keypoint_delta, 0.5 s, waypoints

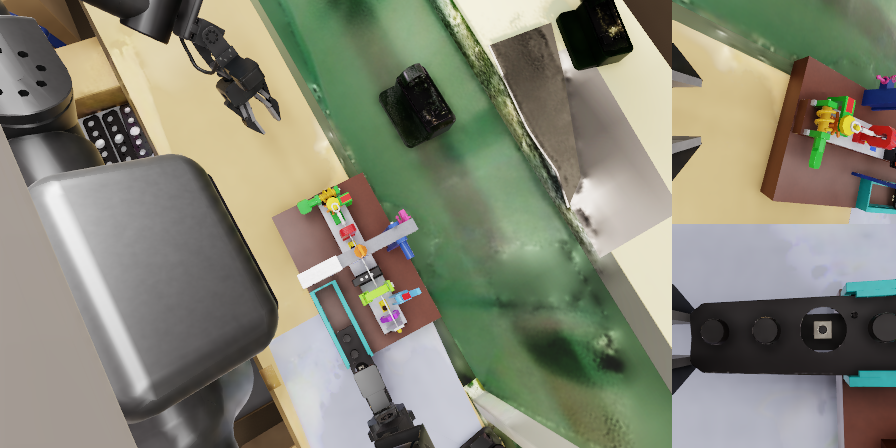R 109 909 -249, 2 100 -4, 90 0 44, 25. L -151 822 375, 43 79 -44, -72 0 -70, 38. Camera 973, 0 98 18, 100 0 0

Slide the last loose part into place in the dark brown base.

R493499513503500503495500499 L500500500504500503497500497
